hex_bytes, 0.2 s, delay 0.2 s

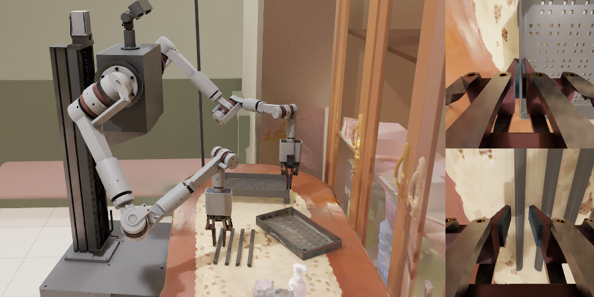R -12 869 1470, 1 100 1, 99 0 -10, 25. L 269 835 1856, 0 100 0, -100 0 10, 2. Camera 889, 0 34 94, 100 0 0

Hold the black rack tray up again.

7F67FB7B18067FC801AA57DE7F57AF800800800FFF
